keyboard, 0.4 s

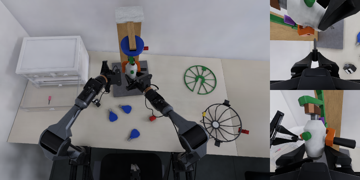R -4 835 429, -60 17 78, 79 25 55, 58. L -117 819 427, 20 72 67, 6 67 -74, 16. Camera 1088, 2 93 37, 100 -2 0

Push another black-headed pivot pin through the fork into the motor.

R> d1 w1 x5 L> d2 f1 s1 x5
